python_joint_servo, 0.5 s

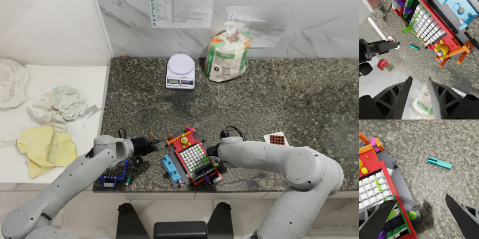R joints 42 -62 -71 -113 157 7 -27, 456 -196 113, 40 -1 -92, 5 -100 3, 78. L joints 40 -26 -29 -111 63 -37 -8, 446 53 206, 35 -77 -53, 43 64 -64, 27. Camera 8 12 1236, 47 -2 -88, -2 -100 2
right.servo_j([0.725, -1.086, -1.238, -1.968, 2.737, 0.115, -0.470])
right.gripper.move(0.078)
left.servo_j([0.695, -0.456, -0.512, -1.932, 1.094, -0.649, -0.133])
left.gripper.move(0.027)

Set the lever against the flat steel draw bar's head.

right.servo_j([0.558, -1.075, -1.189, -1.784, 2.811, -0.017, -0.538])
left.servo_j([0.768, -0.467, -0.487, -1.902, 1.402, -0.500, 0.157])
